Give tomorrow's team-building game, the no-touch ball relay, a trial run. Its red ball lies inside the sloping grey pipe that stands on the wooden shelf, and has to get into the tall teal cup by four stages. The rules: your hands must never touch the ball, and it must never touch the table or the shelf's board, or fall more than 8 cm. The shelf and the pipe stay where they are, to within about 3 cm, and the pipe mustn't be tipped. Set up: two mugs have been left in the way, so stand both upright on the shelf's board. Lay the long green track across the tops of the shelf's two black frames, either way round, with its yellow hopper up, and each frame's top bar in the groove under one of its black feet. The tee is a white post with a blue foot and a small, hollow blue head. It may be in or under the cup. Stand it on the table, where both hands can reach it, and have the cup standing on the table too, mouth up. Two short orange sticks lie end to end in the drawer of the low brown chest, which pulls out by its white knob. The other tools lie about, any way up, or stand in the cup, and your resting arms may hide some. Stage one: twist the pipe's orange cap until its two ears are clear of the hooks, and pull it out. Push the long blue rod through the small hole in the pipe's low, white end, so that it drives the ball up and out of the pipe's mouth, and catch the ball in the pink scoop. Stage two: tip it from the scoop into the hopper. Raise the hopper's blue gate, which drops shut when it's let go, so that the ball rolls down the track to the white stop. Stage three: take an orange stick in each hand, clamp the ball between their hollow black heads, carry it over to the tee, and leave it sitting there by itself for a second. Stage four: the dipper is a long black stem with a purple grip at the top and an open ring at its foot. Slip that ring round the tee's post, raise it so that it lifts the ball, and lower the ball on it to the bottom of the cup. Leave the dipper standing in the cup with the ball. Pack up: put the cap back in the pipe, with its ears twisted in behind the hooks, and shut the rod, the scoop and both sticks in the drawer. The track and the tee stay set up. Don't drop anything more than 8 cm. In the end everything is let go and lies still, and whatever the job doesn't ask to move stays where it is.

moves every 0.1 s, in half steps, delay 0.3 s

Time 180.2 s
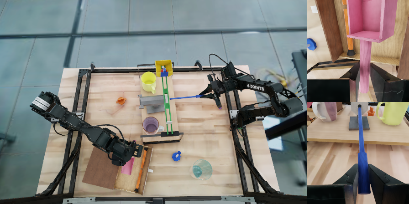C566 R562735361411543487485499599013 L467737290541591505412538528014

hold
hold
L504510500
L507518500
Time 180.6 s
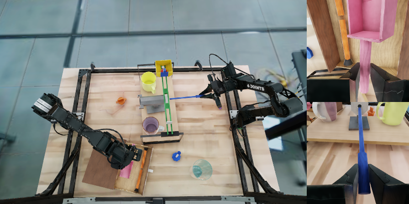C566 R562735361411543487485499599013 L466739288539592503412536529014

L507526500
L507524500
L505524501
L503526501
L502522499
